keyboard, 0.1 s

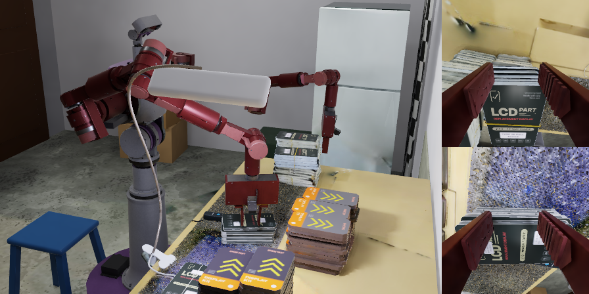R 93 765 1411, 0 99 12, -100 0 -4, 44. L 423 702 1911, -4 100 1, -17 0 -98, 45. Camera 865, 0 34 94, 100 0 0

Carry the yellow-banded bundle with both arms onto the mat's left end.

L> x1
